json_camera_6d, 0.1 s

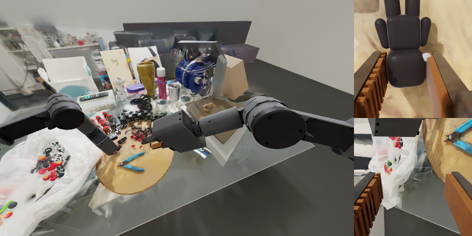R -80 78 367, -85 32 43, 53 51 68, 36. L -294 150 554, 9 65 75, 80 40 -45, 20. Base. Camera 529, 0 -74 -67
{"right": {"position": [-0.080, 0.078, 0.367], "rotation": [0.001, -0.799, 0.602, 0.532, 0.510, 0.676], "gripper": 0.036}, "left": {"position": [-0.294, 0.150, 0.554], "rotation": [0.595, -0.641, 0.485, 0.798, 0.402, -0.448], "gripper": 0.020}, "base": [0.000, 0.000, 0.000]}

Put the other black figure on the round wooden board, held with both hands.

{"right": {"position": [-0.080, 0.078, 0.367], "rotation": [0.001, -0.799, 0.602, 0.532, 0.510, 0.676], "gripper": 0.035}, "left": {"position": [-0.294, 0.153, 0.557], "rotation": [0.595, -0.641, 0.485, 0.798, 0.403, -0.448], "gripper": 0.009}, "base": [0.000, 0.000, 0.000]}
